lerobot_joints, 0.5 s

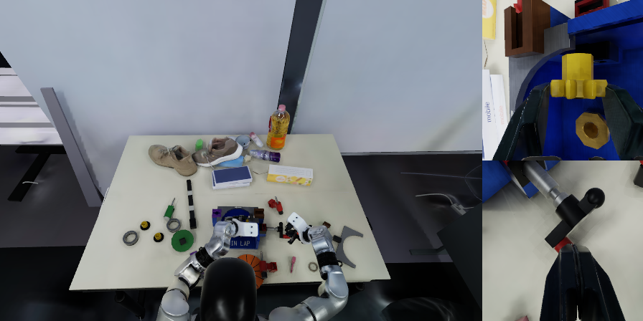R joints -60 -66 47 25 41 32 56, 357 -205 54, 34 53 -78, 80 -60 -6, 0. L joints -57 10 -32 2 45 42 -65, 371 -36 80, 54 -48 -70, -81 -5 -59, 39. Camera -84 -17 987, 66 2 -75, 7 -100 3
{"right_j1.pos": -59.6, "right_j2.pos": -65.5, "right_j3.pos": 46.6, "right_j4.pos": 25.1, "right_j5.pos": 41.1, "right_j6.pos": 32.0, "right_j7.pos": 56.4, "right_grip.pos": 0, "left_j1.pos": -57.5, "left_j2.pos": 9.6, "left_j3.pos": -32.4, "left_j4.pos": 2.5, "left_j5.pos": 45.2, "left_j6.pos": 41.9, "left_j7.pos": -65.2, "left_grip.pos": 46}

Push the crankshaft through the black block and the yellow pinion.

{"right_j1.pos": -63.3, "right_j2.pos": -65.7, "right_j3.pos": 50.7, "right_j4.pos": 21.0, "right_j5.pos": 36.5, "right_j6.pos": 37.4, "right_j7.pos": 56.2, "right_grip.pos": 0, "left_j1.pos": -68.9, "left_j2.pos": 8.4, "left_j3.pos": -27.1, "left_j4.pos": 19.8, "left_j5.pos": 36.2, "left_j6.pos": 42.0, "left_j7.pos": -76.5, "left_grip.pos": 0}
